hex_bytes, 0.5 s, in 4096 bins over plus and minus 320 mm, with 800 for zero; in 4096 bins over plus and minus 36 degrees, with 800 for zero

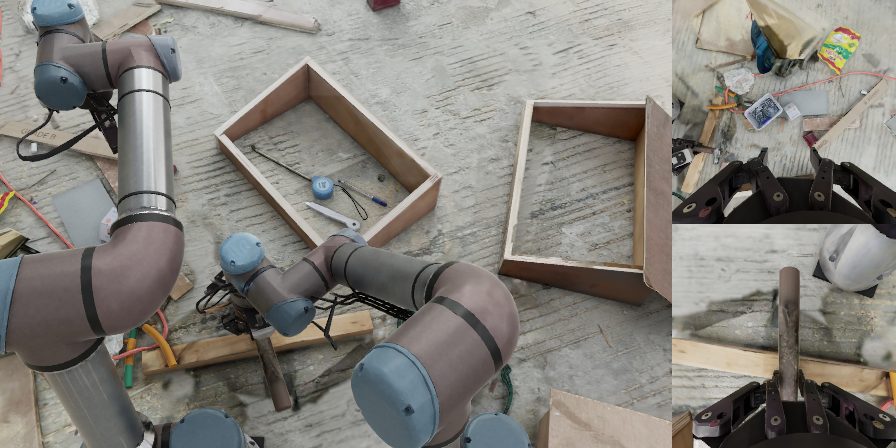R -161 1248 566, 0 100 -1, -94 0 -34, 32. L -447 969 856, 0 100 0, -51 0 86, 69. Camera 1305, 0 83 56, 100 0 0

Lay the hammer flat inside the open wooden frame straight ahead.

8018037DD800800800FFE800800800800800800352
